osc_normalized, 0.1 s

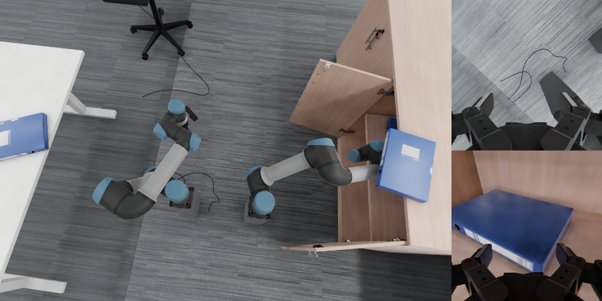R 426 -997 564, 32 -86 -40, -94 -35 0, 85. L 326 249 753, -4 0 -100, -67 -74 2, 85. Camera -249 -66 2183, 33 4 -94, 13 -99 0

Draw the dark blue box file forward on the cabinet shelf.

[0.037, -0.119, -0.027, 0.000, 0.000, 0.000, -1.00, 0.000, 0.000, 0.000, 0.000, 0.000, 0.000, -1.00]
